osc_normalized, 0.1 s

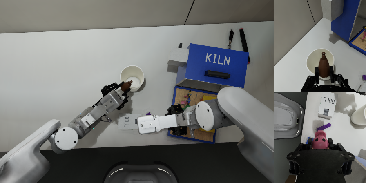R 485 -88 185, -2 26 -96, 98 22 4, 37. L 594 67 152, 67 -58 -46, -71 -67 -20, 23. Camera 444 10 866, 19 1 -98, 1 -100 -1

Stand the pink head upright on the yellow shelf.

[0.021, -0.127, -0.042, -0.127, -0.023, 0.032, 0.34, 0.060, -0.037, -0.017, -0.076, 0.033, 0.036, 0.71]
